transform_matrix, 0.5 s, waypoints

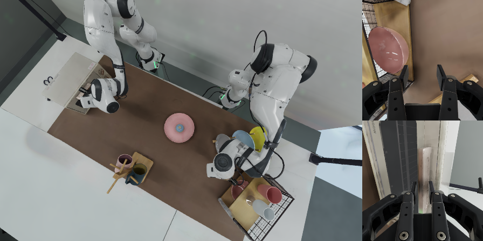R 529 -517 182, -3 -91 -41, 0 -41 91, 24. L 591 535 146, 14 44 -89, -29 -84 -46, 50. Camera 570 216 967, -19 -10 -98, -46 89 0
right matrix: 0.999 0.004 -0.034 0.529 -0.030 -0.407 -0.913 -0.517 -0.018 0.913 -0.407 0.182; gripper: 0.024
left matrix: 0.946 -0.293 0.140 0.591 -0.325 -0.839 0.437 0.535 -0.011 -0.458 -0.889 0.146; gripper: 0.050

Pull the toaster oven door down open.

right matrix: 1.000 0.001 -0.020 0.529 -0.017 -0.413 -0.910 -0.521 -0.009 0.911 -0.413 0.177; gripper: 0.000
left matrix: 0.946 -0.302 0.121 0.556 -0.325 -0.877 0.353 0.458 -0.001 -0.373 -0.928 0.199
